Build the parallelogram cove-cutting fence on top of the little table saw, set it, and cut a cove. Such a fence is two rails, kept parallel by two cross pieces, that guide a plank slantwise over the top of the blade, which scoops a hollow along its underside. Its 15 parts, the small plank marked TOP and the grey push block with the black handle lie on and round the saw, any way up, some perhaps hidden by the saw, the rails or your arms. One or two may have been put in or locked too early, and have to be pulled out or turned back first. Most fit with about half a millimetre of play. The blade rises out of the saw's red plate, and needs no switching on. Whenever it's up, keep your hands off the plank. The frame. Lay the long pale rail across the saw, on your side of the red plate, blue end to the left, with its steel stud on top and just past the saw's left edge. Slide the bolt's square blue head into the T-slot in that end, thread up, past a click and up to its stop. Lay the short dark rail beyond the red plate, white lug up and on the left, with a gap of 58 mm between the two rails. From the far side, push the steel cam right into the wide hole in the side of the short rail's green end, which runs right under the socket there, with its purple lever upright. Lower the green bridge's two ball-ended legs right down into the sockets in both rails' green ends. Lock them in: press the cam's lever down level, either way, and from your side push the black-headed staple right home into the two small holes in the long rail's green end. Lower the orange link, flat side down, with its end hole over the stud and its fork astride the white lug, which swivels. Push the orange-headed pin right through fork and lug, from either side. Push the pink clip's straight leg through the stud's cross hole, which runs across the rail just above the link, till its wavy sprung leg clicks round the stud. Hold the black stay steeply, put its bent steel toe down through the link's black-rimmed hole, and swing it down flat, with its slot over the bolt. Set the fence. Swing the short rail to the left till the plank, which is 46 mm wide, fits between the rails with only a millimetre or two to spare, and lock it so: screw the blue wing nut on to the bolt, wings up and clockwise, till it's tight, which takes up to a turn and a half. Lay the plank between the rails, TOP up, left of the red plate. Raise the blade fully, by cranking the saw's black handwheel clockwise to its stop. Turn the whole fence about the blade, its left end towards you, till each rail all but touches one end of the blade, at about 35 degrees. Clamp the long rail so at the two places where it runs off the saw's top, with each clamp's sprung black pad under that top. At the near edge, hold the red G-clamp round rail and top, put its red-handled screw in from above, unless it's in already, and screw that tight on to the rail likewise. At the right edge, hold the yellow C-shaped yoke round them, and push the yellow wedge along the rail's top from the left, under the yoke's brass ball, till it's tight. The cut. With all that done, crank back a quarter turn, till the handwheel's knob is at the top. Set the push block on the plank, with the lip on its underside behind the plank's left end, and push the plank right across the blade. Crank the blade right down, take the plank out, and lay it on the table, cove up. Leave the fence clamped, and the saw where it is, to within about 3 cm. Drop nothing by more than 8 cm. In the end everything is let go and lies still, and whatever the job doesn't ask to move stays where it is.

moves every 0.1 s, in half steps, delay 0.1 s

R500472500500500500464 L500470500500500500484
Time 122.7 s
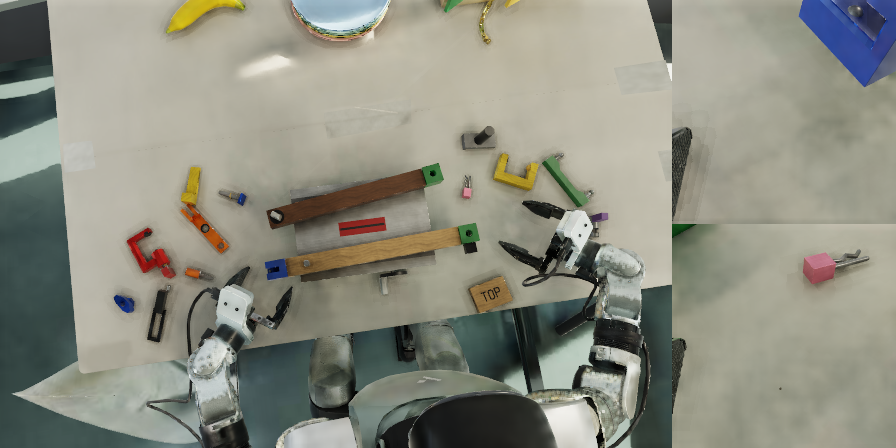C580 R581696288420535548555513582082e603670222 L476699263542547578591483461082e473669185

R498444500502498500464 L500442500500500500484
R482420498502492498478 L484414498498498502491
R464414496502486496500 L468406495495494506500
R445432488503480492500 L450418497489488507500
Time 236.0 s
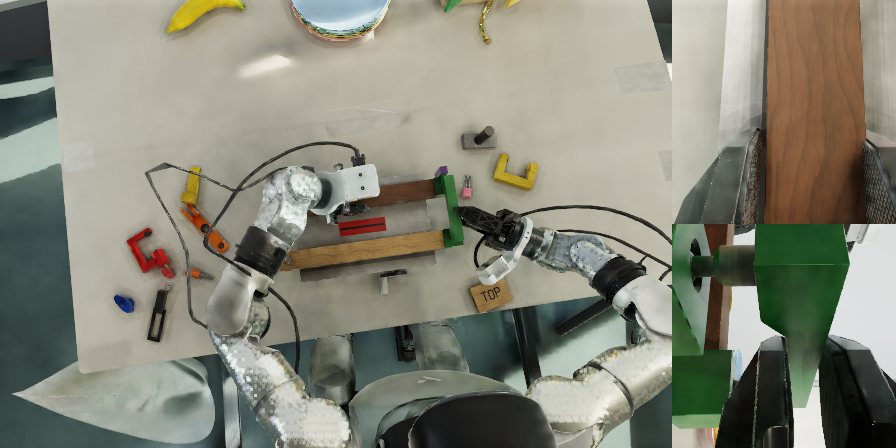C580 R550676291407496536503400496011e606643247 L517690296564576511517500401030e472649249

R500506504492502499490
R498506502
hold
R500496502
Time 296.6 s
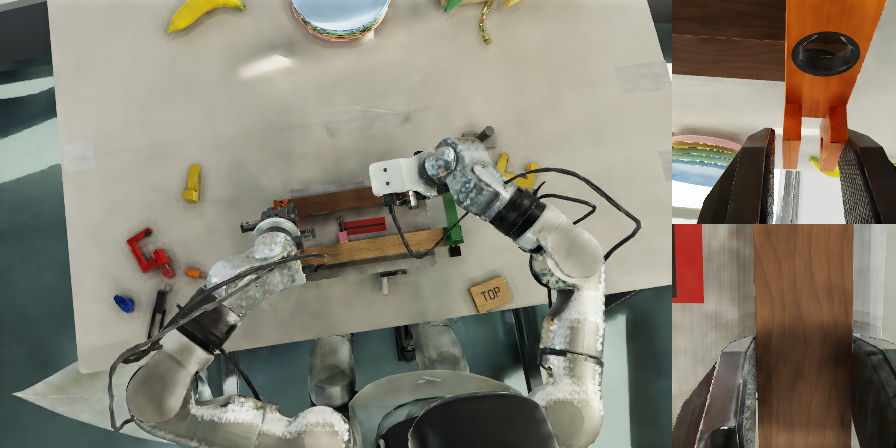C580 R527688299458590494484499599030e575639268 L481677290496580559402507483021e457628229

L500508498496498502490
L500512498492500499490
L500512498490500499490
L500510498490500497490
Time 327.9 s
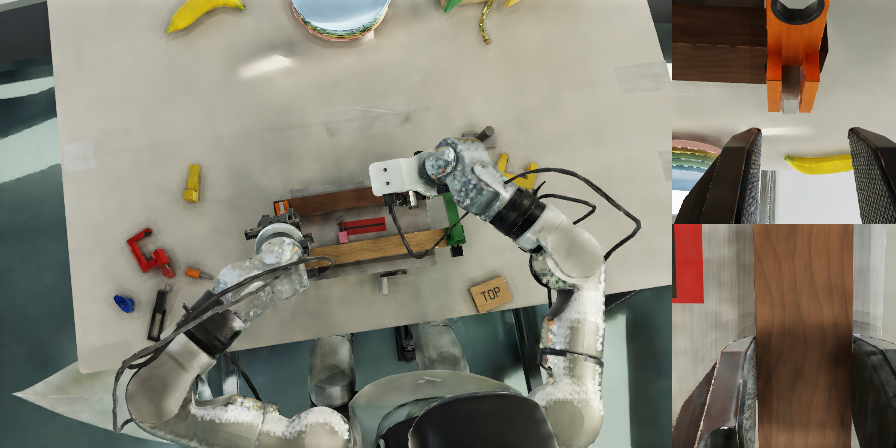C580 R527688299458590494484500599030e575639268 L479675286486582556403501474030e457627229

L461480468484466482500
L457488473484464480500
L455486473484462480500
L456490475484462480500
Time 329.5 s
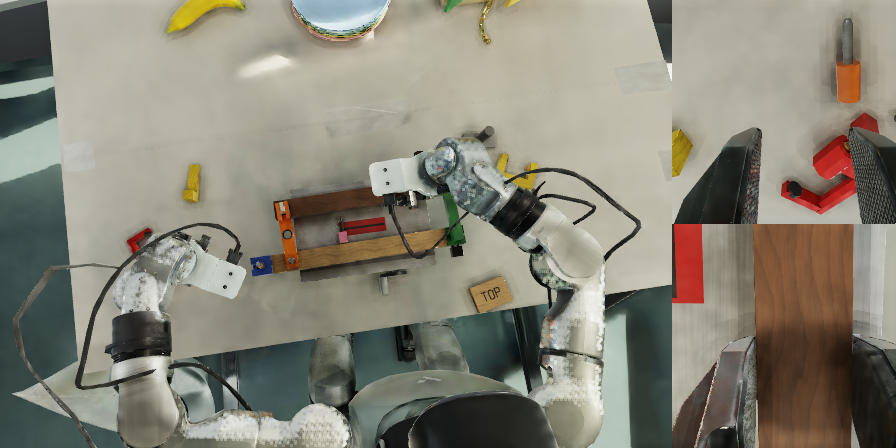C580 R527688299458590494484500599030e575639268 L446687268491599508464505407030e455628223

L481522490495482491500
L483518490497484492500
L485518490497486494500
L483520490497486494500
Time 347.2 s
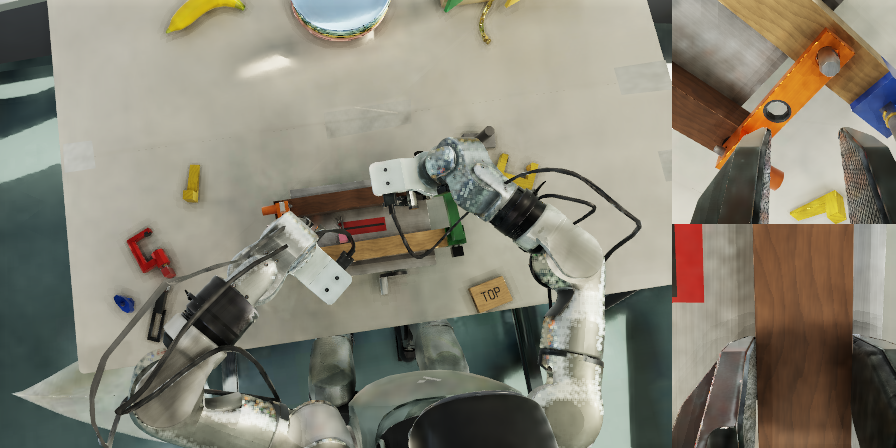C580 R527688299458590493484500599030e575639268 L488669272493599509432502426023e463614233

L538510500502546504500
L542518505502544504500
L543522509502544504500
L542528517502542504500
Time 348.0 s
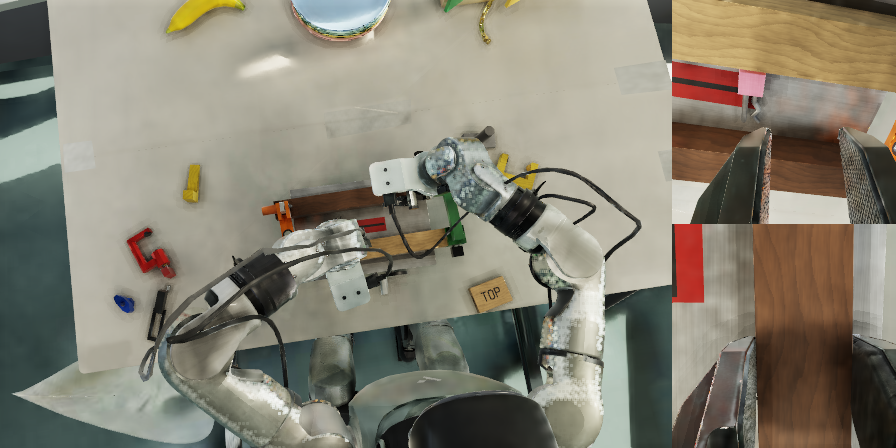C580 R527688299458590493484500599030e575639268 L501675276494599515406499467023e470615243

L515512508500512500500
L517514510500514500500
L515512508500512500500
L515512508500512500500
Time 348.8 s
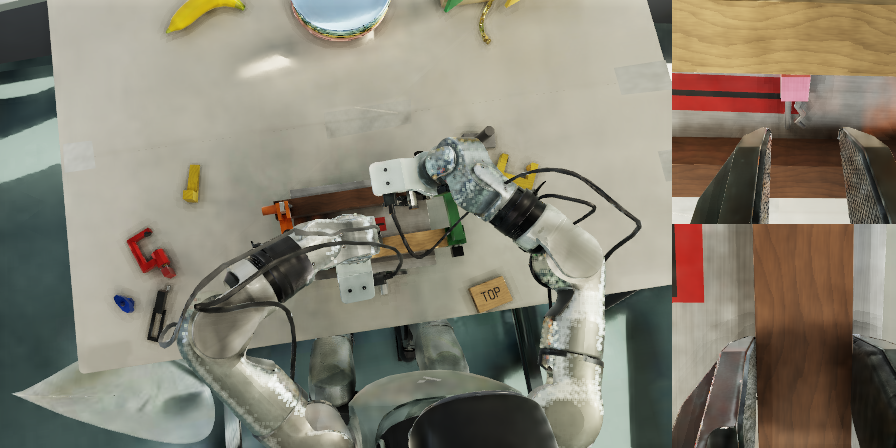C580 R527688299458590493484500599030e575639268 L506679279495598517402498481023e474617248

L504504498
L502504498
L502504498
L502504498
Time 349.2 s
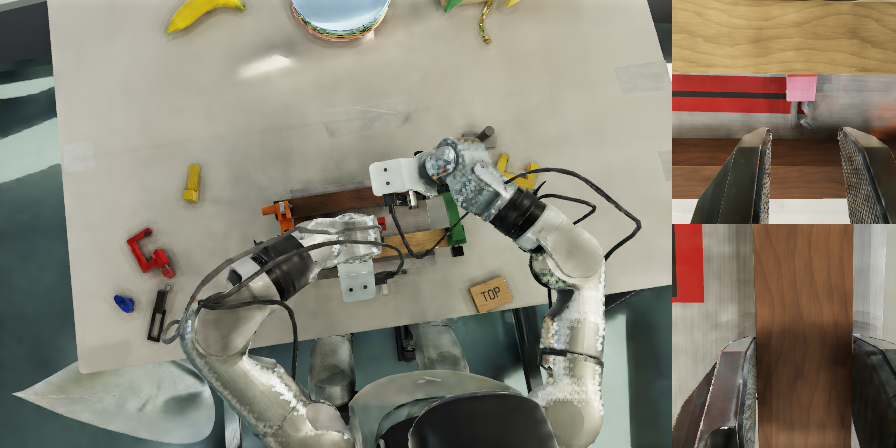C580 R527688299458590493484500599030e575639268 L506679279495598517402498481023e474617248

hold
hold
hold
L500512502
L500526504
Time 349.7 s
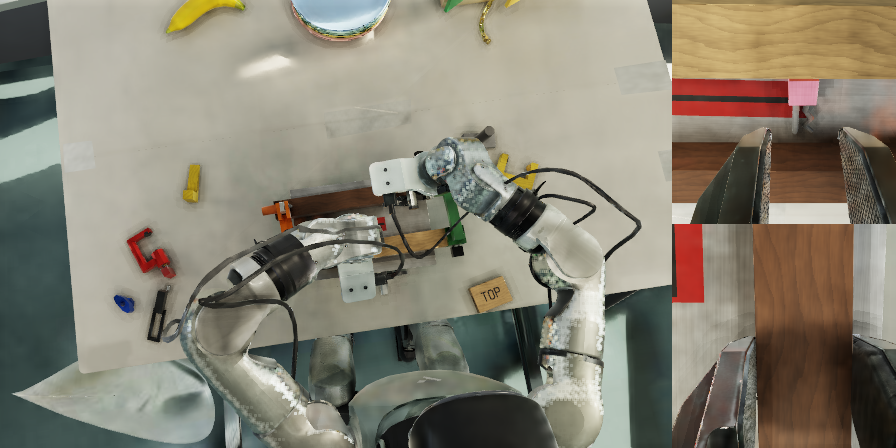C580 R527688299458590493484500599030e575639268 L506680279495599516402498482023e475618249

L500532504
L495530506
L495522506
L496520504
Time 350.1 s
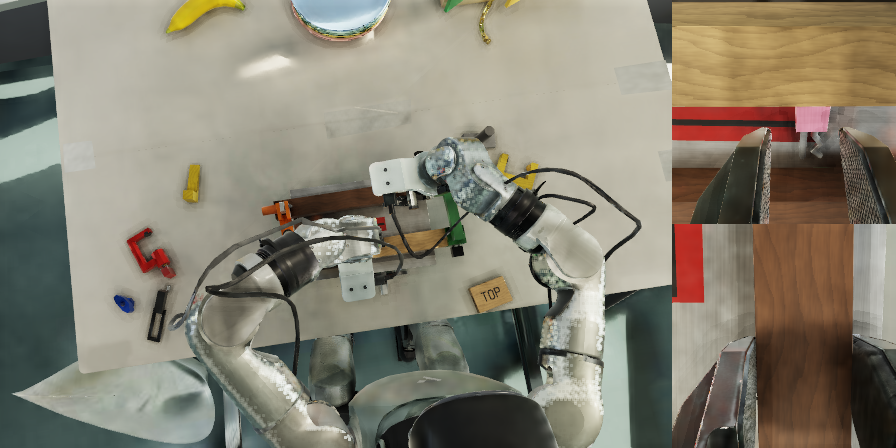C580 R527688299458590493484500599030e575639268 L507685279496599516401499483023e475620250

L496518504
L496518504
L496516504
L494516503
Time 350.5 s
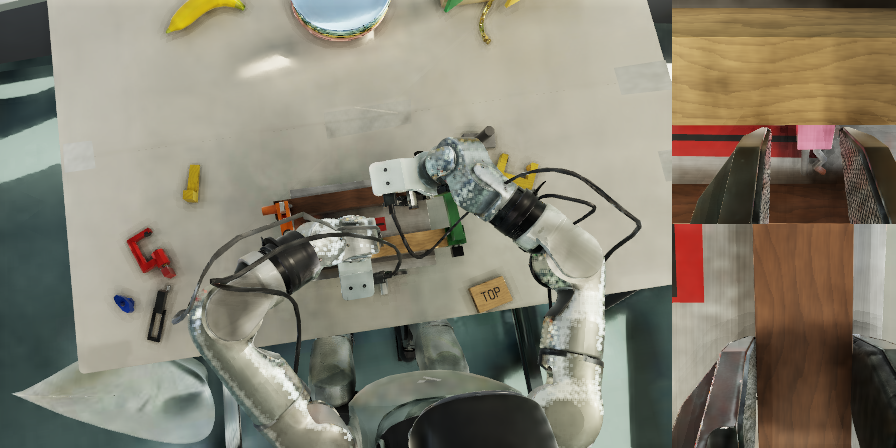C580 R527688299458590493484500599030e575639268 L507688280496599516401499483023e475622251

L494514503
L496510500
L496506498
L496504498
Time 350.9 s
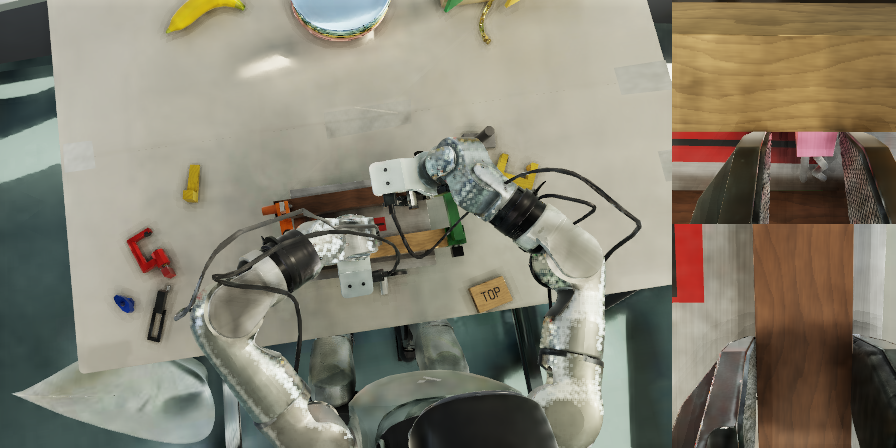C580 R527688299458590493484500599030e575639268 L506689281496598517402499482023e476622251

L496504496
L496504496
L498504496
L498504496
L498502498
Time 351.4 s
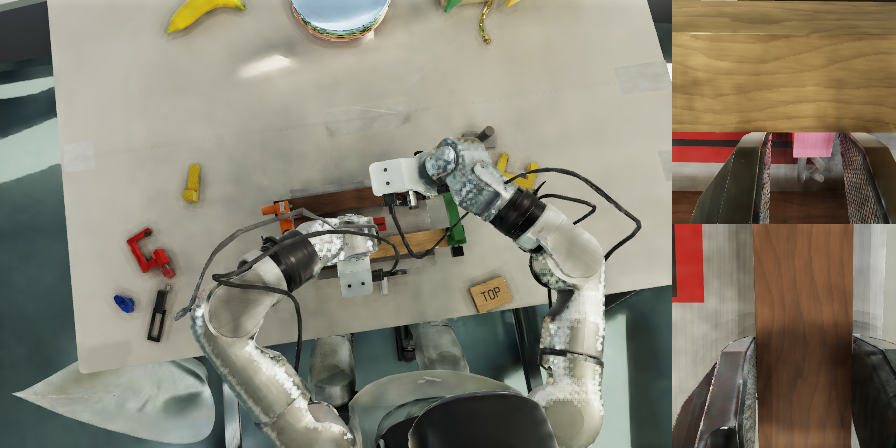C580 R527688299458590493484500599030e575639268 L506689281496598517402499482023e476623251

hold
L500500498498500500476
L500500498498500500476
L502500498500500500487
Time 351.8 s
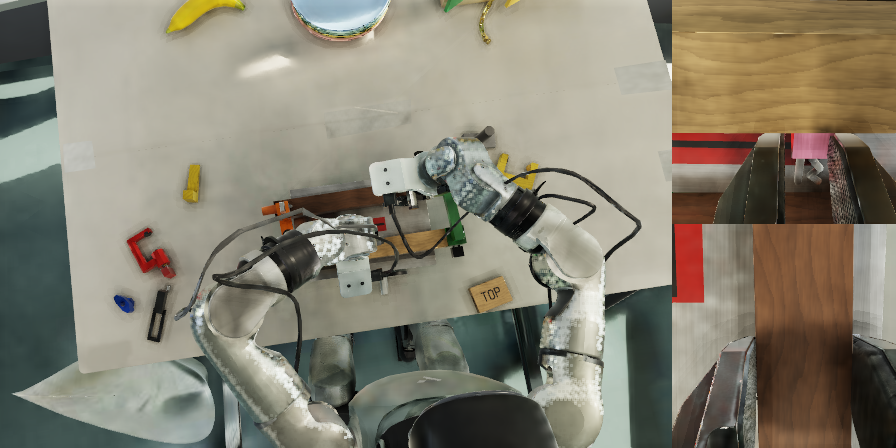C580 R527688299458590493484500599030e575639268 L506690281495598517402498482013e476623251

L502500498500500500487
L502500498500500500487
hold
hold
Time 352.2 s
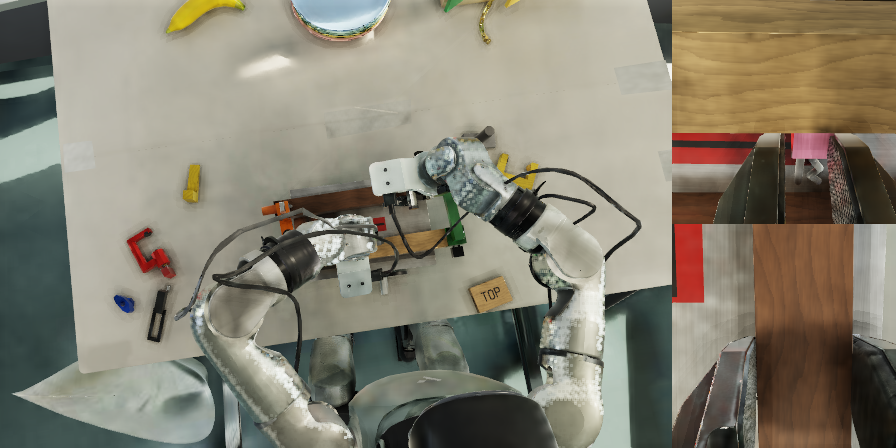C580 R527688299458590493484500599030e575639268 L506690281495598517402498481013e475622251

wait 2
L491472489502500500490
L478444480506500501490
L466440464512502501490
L459450453516504502490
L461462454516504502490
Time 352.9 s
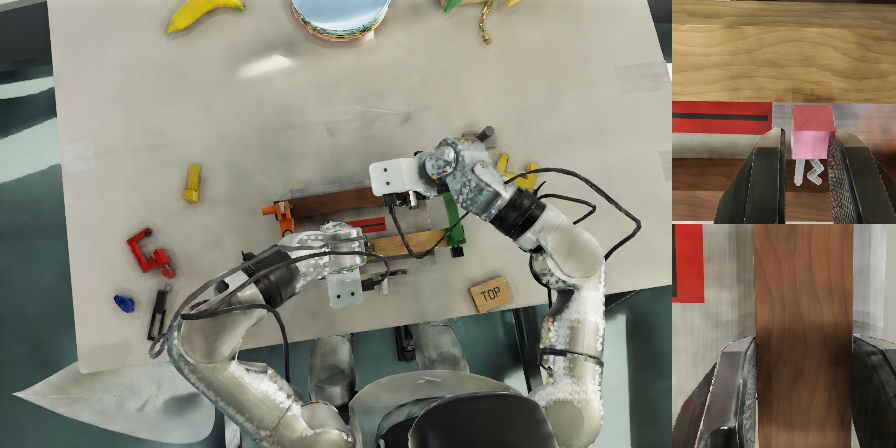C580 R527688299458590493484500599030e575639268 L501682276495598520402499481013e470618245

L471474473514504503490
L476482477510504503490
L476482481512502503490
L474482481512502503490
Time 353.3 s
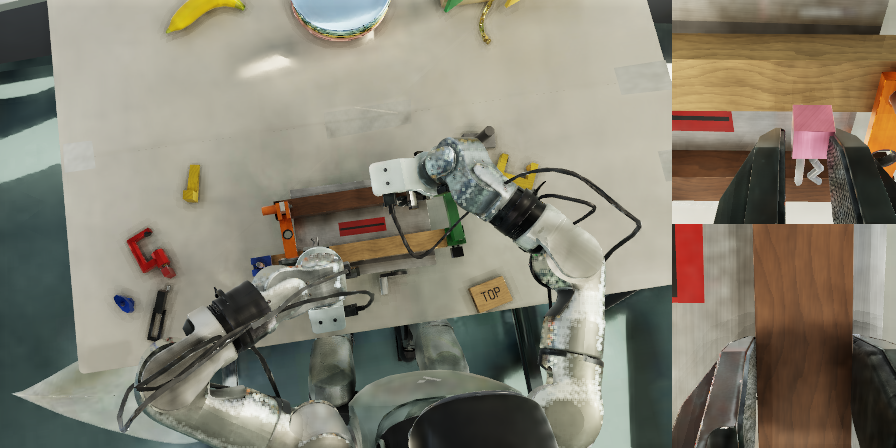C580 R527688299458590493484500599030e575639268 L496677270496596527402500483013e463616235

L480484484510502503490
L483488488506502503490
L485490492506500503490
L487490495506500503490
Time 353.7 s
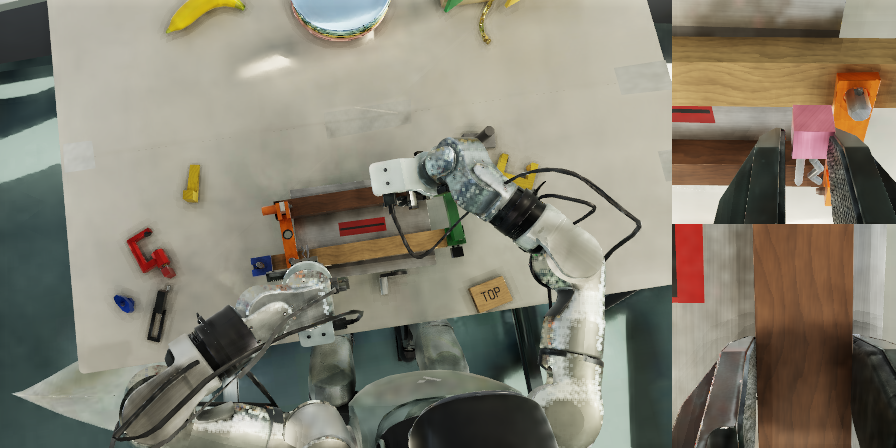C580 R527688299458590493484500599030e575639268 L492674266496595531401501483013e460617228

L487490495506500503490
L487490495506500503490
L487492495506500503490
L490494499
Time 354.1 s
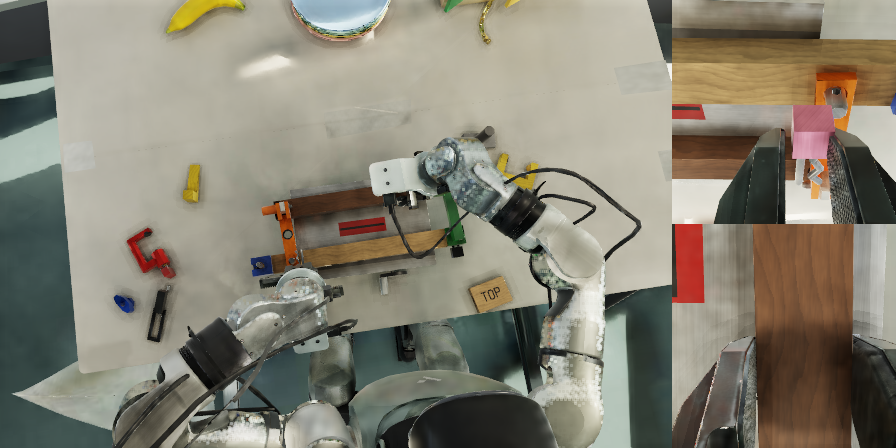C580 R527688299458590493484500599030e575639268 L490673264495594533401501483013e459617224

L494496501
L497496506
L497498506
L497498506
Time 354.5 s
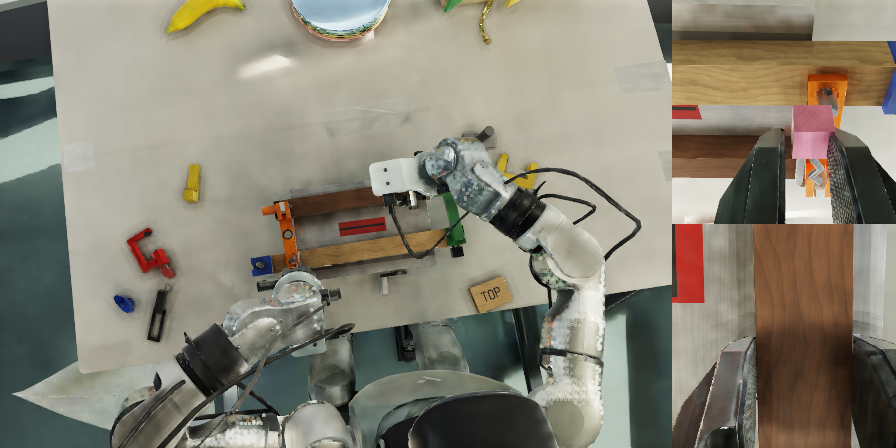C580 R527688299458590493484500599030e575639268 L490673264495594533401501484013e458617223

L497498506
L497498506
hold
hold
hold
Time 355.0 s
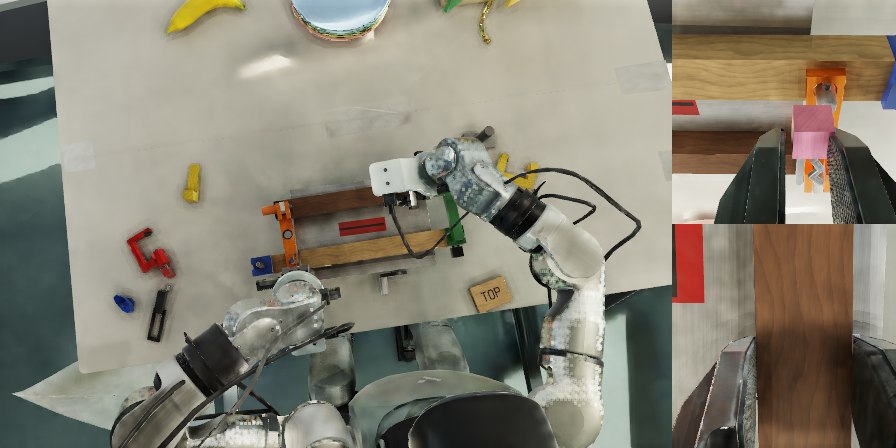C580 R527688299458590493484500599030e575639268 L489672264495594535401500483013e458617222

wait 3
L501500492
L502500486
L504500482
L504500482
L504500482
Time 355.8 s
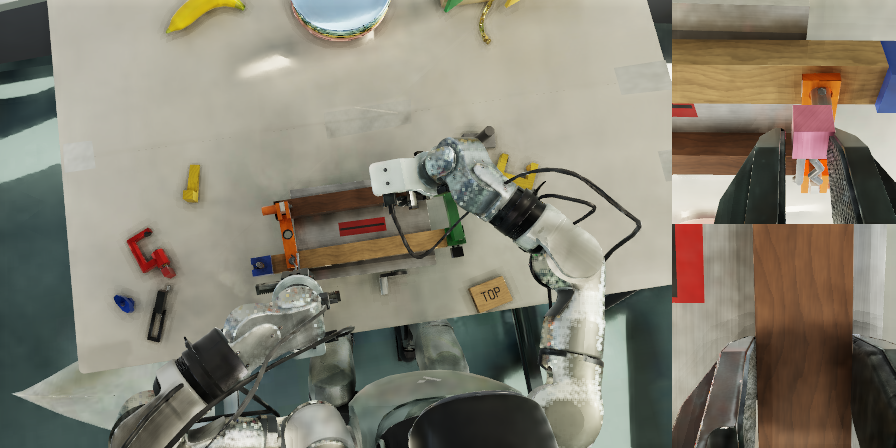C580 R527688299458590493484500599030e575639268 L489672263494593535401500483013e458618221

L504502480
L504508482
L502512486
L497518492
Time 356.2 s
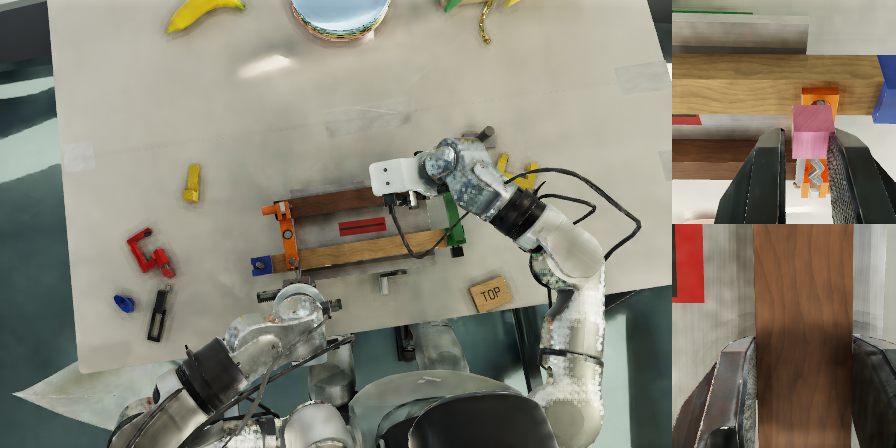C580 R527688299458590493484500599030e575639268 L490673260494593536401500483013e457618219

L493522493
L493524493
L493524493496500500490
L493526493
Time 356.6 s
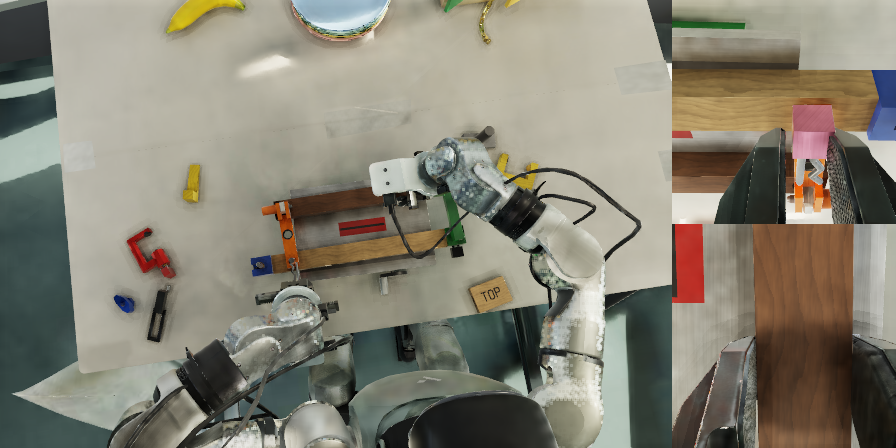C580 R527688299458590493484500599030e575639268 L489676260494593535401500483013e457619219

L493526493
L492522495
L494520495
L496518496
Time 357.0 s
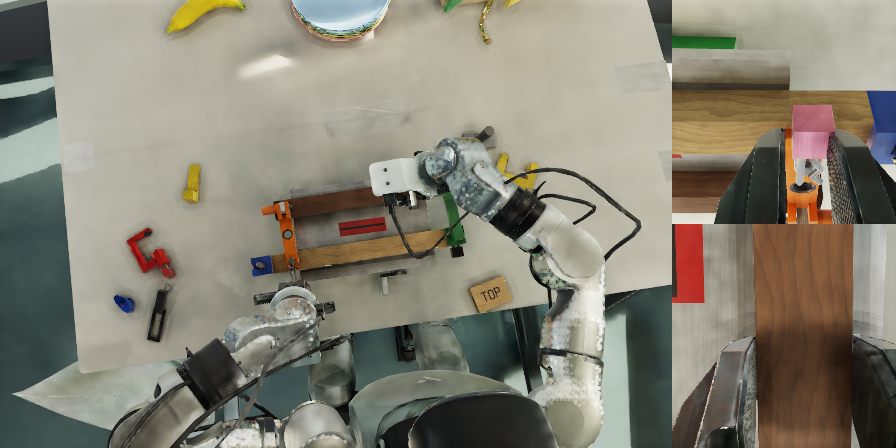C580 R527688299458590493484500599030e575639268 L487679259494594535401500483013e457620219

L495518493
L495518493
L497516494
L499512494
